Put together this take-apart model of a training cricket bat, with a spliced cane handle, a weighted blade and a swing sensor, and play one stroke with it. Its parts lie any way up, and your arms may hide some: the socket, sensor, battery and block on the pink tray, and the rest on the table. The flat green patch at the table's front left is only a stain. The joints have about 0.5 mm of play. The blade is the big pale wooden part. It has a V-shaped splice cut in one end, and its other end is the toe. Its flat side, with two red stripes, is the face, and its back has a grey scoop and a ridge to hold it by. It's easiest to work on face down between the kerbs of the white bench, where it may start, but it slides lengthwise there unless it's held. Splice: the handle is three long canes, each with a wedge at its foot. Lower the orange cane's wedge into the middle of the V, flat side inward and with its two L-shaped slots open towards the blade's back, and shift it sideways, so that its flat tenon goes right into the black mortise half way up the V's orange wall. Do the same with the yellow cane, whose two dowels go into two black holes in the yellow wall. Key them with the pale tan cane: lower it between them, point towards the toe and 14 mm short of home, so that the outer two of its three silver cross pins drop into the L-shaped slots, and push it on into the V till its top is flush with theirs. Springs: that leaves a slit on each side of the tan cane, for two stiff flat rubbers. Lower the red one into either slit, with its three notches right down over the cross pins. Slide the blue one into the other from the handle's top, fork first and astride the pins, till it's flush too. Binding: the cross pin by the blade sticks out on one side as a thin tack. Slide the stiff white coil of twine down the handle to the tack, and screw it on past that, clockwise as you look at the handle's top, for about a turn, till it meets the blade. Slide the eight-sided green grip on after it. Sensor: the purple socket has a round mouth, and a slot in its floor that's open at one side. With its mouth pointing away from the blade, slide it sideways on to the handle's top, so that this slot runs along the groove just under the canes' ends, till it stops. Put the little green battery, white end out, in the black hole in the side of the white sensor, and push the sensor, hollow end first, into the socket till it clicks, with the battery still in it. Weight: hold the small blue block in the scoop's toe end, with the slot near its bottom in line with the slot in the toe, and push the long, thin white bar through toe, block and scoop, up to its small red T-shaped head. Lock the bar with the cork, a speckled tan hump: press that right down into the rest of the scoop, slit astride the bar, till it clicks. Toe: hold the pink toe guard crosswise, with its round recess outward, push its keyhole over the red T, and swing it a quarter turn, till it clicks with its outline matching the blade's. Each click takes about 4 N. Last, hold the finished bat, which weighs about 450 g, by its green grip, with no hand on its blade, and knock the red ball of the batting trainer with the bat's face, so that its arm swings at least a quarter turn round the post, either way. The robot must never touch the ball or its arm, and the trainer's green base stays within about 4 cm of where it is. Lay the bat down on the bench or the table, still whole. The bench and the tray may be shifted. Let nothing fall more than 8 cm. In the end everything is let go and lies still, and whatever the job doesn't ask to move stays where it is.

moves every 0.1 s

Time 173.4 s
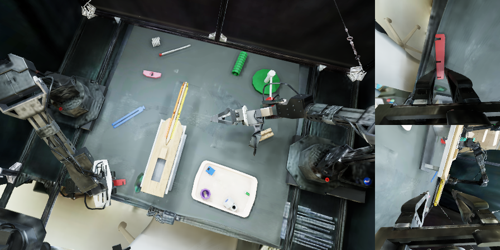C575 R523701307407536492466408481060 L432732256499600502487498599020

R520496522483514500500 L499458496
R512494514489509501500 L499467495497500499490
R510494512491507501495 L488473496495501497490
R510495511490507501495 L476475497493502495490
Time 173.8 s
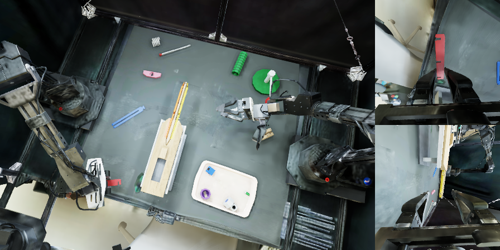C575 R528698314406534499466406501057 L428722255501600498489502599020

R511493514488509501500 L467475500493502495490
R508496509492506501500 L477483500495502496490
R508492509494505502500 L477485503494501497490
R508488510493506503500 L473485505492499498490
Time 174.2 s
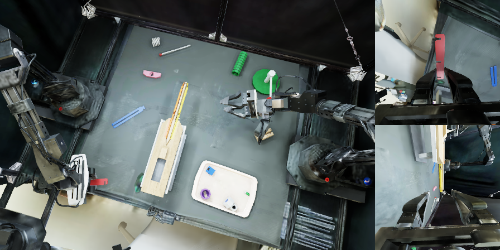C575 R530695319405532504469406513056 L418716256504600491491509599020

R509485514492507504500 L465483506490500498490
R507489510495505502500 L475487504493500498490
R506480510498503504495 L476489506492498500490
R504469512501503507495 L473489509490495502490
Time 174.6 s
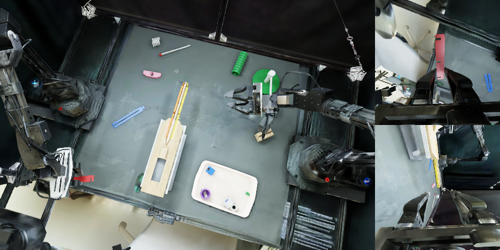C575 R533689323404527508475405519052 L408712259505598481489519598020

R504460516502503509500 L468487510488494503490
R503469512502502507500 L476491506491496502490
R504469511502502506500 L482494505493494504490
R506464510502502507500 L484494504493491506490
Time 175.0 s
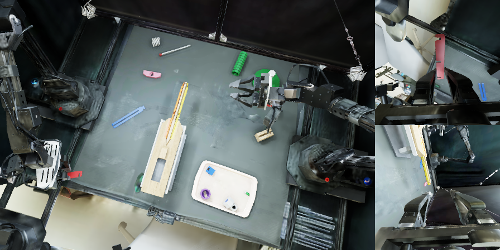C575 R534679326403520511482403518052 L400709261503596473482527595020

R508458512502502508500 L483493505492490507490
R506469510502501506500 L487495502494493505490
R507468508502501505494 L490496501495493505490
R509464506502501506494 L492496499495490507490
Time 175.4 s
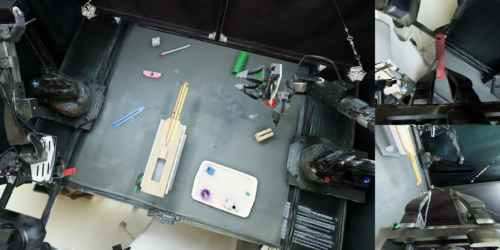C575 R537668329402513513489402517049 L395708263499594466472532590020

R511458507503502507500 L492495499495489508490
R508468506503502505500 L494496499497491506490
R510469503503501504500 L496496497497491506490
R512464502503501505500 L497496496496490507490
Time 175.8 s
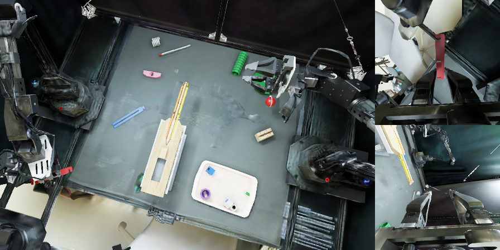C575 R541656329401506514496401514047 L393706263496592462460533585020

R514458502504501506500 L497495495496489508490
R510469502503501504500 L500497496497491506490
R505472492505499502493 L502496495497488507490
R501470483508497501493 L503494492497485509490
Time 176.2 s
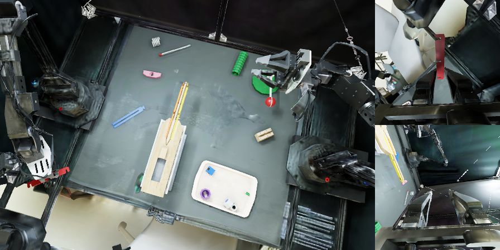C575 R544645328401502515500400509043 L391705262493591458448532579020

R500472482508496501500 L504494492497486509490
R495477476510495501500 L506493491497487509490
R491481469512493500500 L507492489497486509490
R489484465513492499500 L508490487496485509490
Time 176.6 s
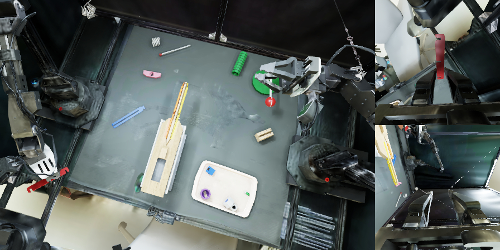C575 R544638318400500508500400496041 L392703260490589455433527570020

R490485463513492499493 L509490485496485508490
R491485463513492499493 L510490485496485509490
R492486464513492500500 L511490485497486509490
R491489464516491499500 L515489483496483510490
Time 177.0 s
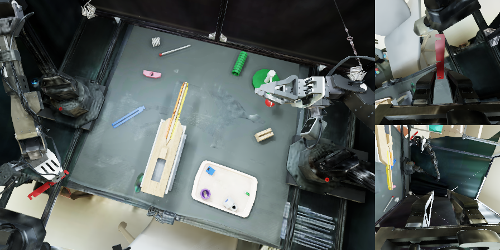C575 R541633304400500499500402479034 L394701257488586451421521557020

R491493464518490498500 L518488481496481512490
R491496467519489497500 L521486478496480513490
R491497470519488497500 L524486478495479513490
R492498472519488498495 L526486478495479512490
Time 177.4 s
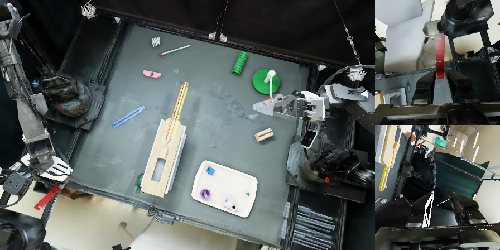C575 R539633292401506486501410457033 L399698251487582445408510537020

R492498472520488498495 L529485478495479512490
R494498472520488499500 L532485478495479513490
R494498472520488499500 L535485478494479513490
R496498473520488500500 L538485480494479513490
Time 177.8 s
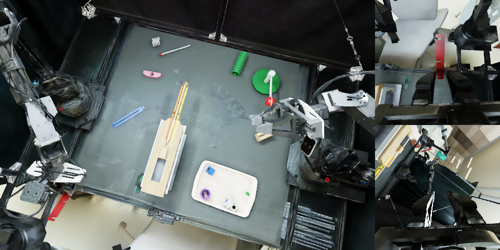C575 R538633282404513474507423437030 L408694244488578438401496514020

R496498473520488500500 L540484480494479512490
R498499474519488501500 L543484481494479512490
R499498474519488501500 L545485482494479512490
R499498484512492501500 L532489488495486508490
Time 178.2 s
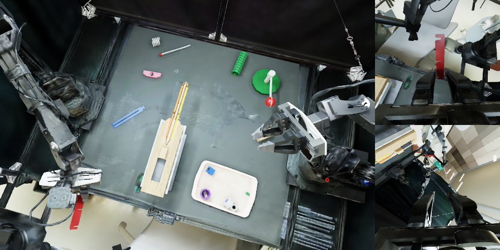C575 R538634273408519465517439423030 L421690239493573432402482492020

R499498485512492502495 L533489490495487507490
R499498483515491502500 L538488490494485508490
R499497484513492502500 L535489492495487507490
R500497484512491503500 L539488493494486507490
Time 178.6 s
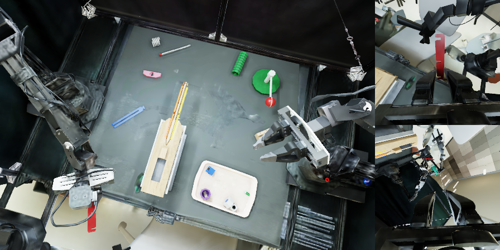C575 R539634268412524460525451416026 L430687236496569428406473479020

R500497484514491503500 L541488493494485507490
R500497485512492502500 L539488495494486506490
R501497484513491503500 L542489497494486506490
R501497485514491504500 L544488497493485507490
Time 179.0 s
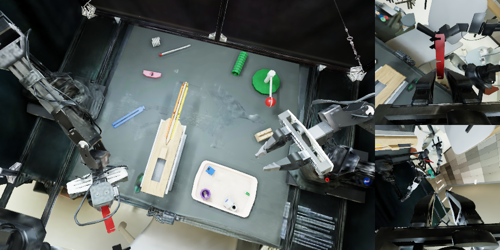C575 R540634262415528455535465413026 L442685235502565424413463467020

R501498486513492503500 L543488498493486507490
R501498486512491504500 L544488501493486506490
R502498486513491504500 L546488502493486506490
R502498486513491504500 L545488503493487506490
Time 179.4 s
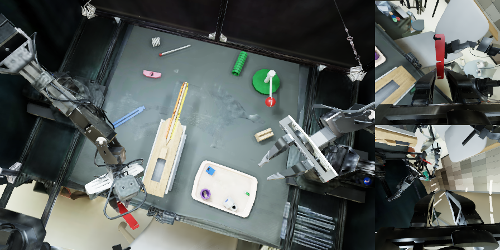C575 R542634257419532451545480413026 L455683235509560420423454457020

R501498487513491504500 L546488505493486506490
R500498489513491504500 L547488508493486505490
R500499491513491504500 L549487509492486505490
R498500494508494502500 L535490507494490503490
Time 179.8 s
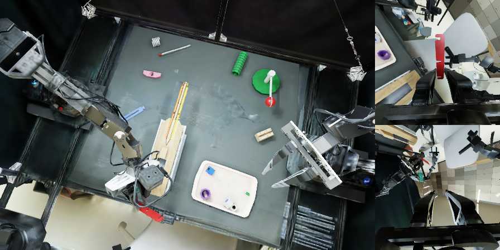C575 R543635253423536448554494416026 L469681237516555418434445450020

R497501496508494502495 L534490509494491503490
R496502496511493502495 L538489511493490503490
R496503495513492503500 L545489514493488504490
R496502496509493502500 L537489512494490502490
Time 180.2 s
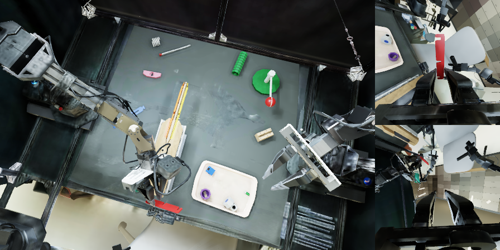C575 R544636252426541447560504420021 L480680240523551417443438446020

R496501497509493502500 L535489513494490502490
R496502497510492502500 L538489514493490502490
R496502495512491503500 L544489518493488503490
R496502496509494502500 L536490517495490502490
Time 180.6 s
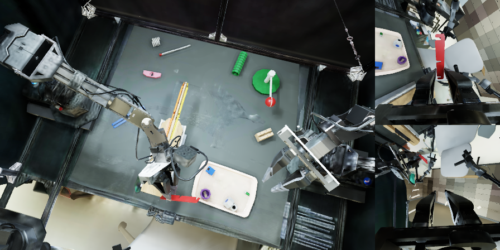C575 R544637251430546446566514426021 L491679244530547417452432444020

R496501496509493503500 L534489517494491501490
R496502497510492503500 L534489518493491501490
R496502498510492503500 L535490519494491501490
R496501497508493502500 L533489520495491500490
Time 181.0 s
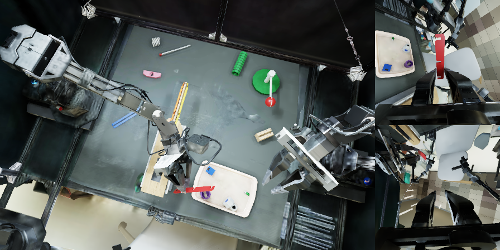C575 R544638250433550445571523433021 L501678249536543417460428444020

R496501498506496502500 L523489514496494499490
R496500498506495502500 L519490511496495499490
R496500498507495503500 L518490510497496499490
R496500498507495503500 L518490511497496499490
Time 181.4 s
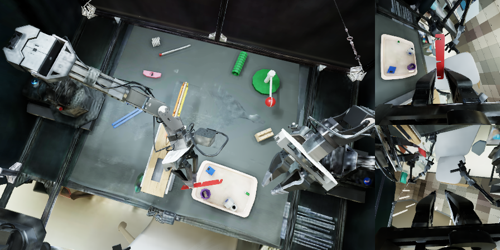C575 R544639249435552445574528438021 L506677252540541418463425445020

R496500498506495502500 L516491511497496499490
R495500499505495502500 L515491510497496499490
R496500498505496502500 L514491509498496499490
R496500498505496502500 L514491508498497499490
